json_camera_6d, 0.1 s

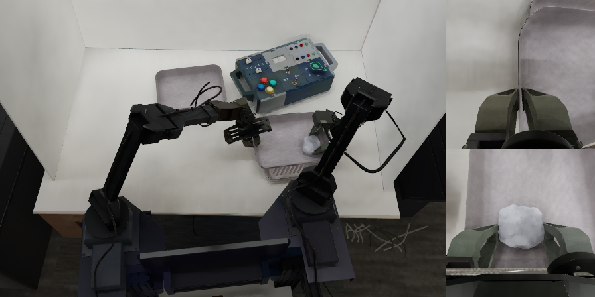R 306 -12 1349, -57 47 67, -10 -85 52, 55. L 107 -15 1353, 31 44 84, 94 -27 -21, 2. Camera 1233, 0 -50 -86
{"right": {"position": [0.306, -0.012, 1.349], "rotation": [-0.814, -0.231, -0.533, -0.098, -0.850, 0.517], "gripper": 0.055}, "left": {"position": [0.107, -0.015, 1.353], "rotation": [-0.133, -0.854, 0.503, 0.940, -0.269, -0.210], "gripper": 0.002}}

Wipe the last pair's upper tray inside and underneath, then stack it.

{"right": {"position": [0.308, -0.012, 1.351], "rotation": [-0.816, -0.232, -0.529, -0.095, -0.850, 0.519], "gripper": 0.030}, "left": {"position": [0.104, -0.011, 1.356], "rotation": [-0.132, -0.851, 0.508, 0.943, -0.266, -0.200], "gripper": 0.000}}
